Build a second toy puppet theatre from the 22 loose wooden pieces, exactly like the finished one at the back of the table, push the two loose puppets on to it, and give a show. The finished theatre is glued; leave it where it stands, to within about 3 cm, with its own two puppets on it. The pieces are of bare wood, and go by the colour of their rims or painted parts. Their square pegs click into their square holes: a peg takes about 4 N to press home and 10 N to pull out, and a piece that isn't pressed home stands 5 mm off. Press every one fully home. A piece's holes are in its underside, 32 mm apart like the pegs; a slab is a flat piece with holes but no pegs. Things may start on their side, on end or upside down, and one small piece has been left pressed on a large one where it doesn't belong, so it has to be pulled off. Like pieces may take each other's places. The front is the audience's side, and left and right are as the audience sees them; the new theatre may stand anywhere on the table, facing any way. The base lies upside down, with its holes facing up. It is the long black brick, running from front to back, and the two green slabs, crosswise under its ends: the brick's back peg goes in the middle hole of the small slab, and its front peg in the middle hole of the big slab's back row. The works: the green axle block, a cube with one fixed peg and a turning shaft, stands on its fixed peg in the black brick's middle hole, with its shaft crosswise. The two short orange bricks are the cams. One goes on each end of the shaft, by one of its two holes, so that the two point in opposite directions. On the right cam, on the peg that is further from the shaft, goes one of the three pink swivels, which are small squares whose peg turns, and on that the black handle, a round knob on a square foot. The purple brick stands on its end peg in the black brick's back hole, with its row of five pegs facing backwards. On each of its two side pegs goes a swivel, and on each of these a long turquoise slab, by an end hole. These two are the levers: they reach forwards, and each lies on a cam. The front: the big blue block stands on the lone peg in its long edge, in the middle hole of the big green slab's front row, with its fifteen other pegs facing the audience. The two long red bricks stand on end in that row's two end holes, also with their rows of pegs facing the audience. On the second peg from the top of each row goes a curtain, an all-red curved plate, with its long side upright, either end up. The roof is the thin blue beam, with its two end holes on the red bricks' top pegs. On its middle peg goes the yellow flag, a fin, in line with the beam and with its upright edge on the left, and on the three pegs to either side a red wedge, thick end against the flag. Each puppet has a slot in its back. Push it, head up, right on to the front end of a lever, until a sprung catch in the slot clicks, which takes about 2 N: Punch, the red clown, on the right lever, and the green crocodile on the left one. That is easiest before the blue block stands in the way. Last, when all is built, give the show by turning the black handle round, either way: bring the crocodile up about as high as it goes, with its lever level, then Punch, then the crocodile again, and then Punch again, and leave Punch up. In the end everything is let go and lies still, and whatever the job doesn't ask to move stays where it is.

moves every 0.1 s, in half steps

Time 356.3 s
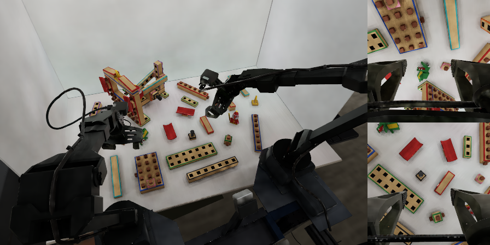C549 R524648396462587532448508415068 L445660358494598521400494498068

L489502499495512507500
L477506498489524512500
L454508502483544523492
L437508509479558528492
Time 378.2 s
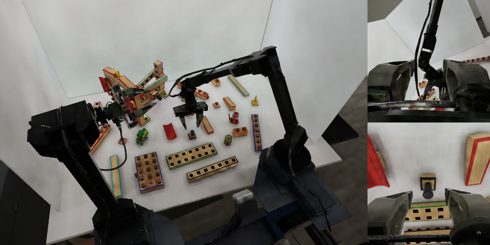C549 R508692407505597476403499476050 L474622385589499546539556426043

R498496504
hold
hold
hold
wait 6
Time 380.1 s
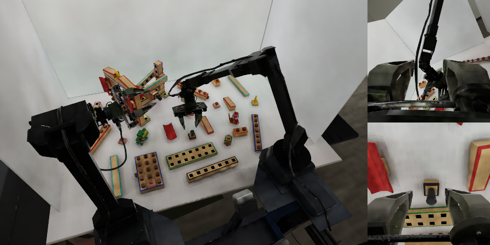C549 R506694409501598479403496477050 L474622385589499546539556426043

R515566471495498494500
R517560467493496492500
R516544473493498492500
R514530480495498494500
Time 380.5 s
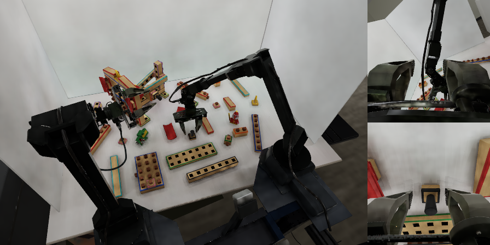C549 R507700407503598478403497477050 L474622385589499546539556426043

R511522482495498497500
R513520484495498497500
R513520484495498494500
R513518484495498494500
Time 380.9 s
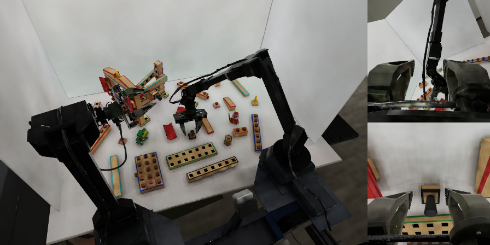C549 R507702406503597477403497477050 L474622385589499546539556426043

R511514488
R506508492
R502504496
hold
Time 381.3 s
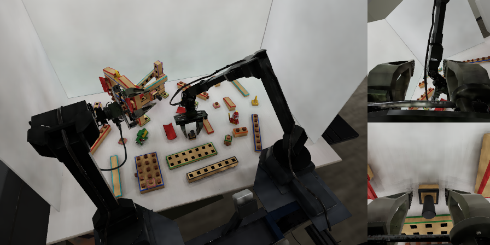C549 R508703405504597476403498476050 L474622385589499546539556426043

hold
hold
hold
R500500500500500500460
R500500500500500500460
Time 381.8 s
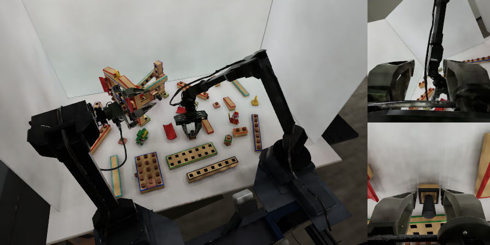C549 R508703405505597476403499476033 L474622385589499546539556426043

R498500501501500502464
R500500500500500500471
R502500499500500500471
R500498500500500500471
hold
R503478497499502498490
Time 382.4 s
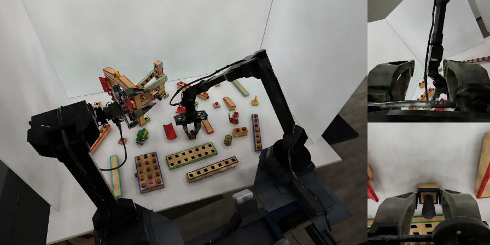C549 R509703405505597476403499476030 L474622385589499546539556426043

R506456498497502497490
R512428514500512497490
R513408531504522502490
R534420563507550502490
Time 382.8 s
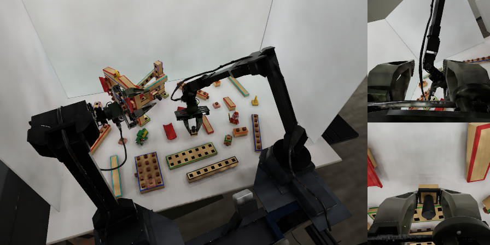C549 R510695404506596474402501480030 L474622385589499546539556426043

R553438592508574501490
R568460610507590499490
R569470614506592500490
R569474614504590502490
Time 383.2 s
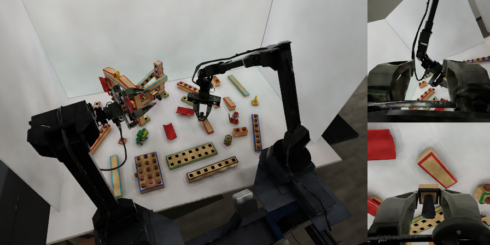C549 R523688422494597476406503535030 L474622385589499546539556426043

R562472618505588503490
R561468627508588503490
R564470627510586505490
R568480621510580505490
